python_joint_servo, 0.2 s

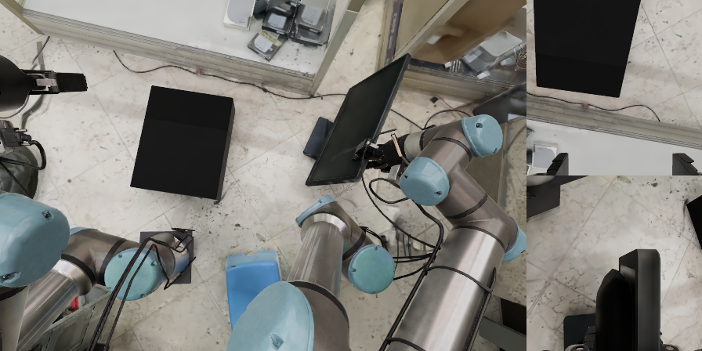R joints 41 -118 139 -98 -77 -22, 281 -309 325, 3 32 -95, 47 83 29, 44. L joints 73 -126 112 -103 -82 -15, 375 347 605, 45 2 -89, -1 100 1, 88. Camera 149 1 1056, 12 -4 -99, -1 -100 3
right.servo_j([0.721, -2.057, 2.424, -1.708, -1.342, -0.390])
right.gripper.move(0.044)
left.servo_j([1.280, -2.192, 1.963, -1.792, -1.424, -0.266])
left.gripper.move(0.088)

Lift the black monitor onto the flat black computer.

right.servo_j([0.668, -2.038, 2.401, -1.672, -1.381, -0.546])
right.gripper.move(0.005)
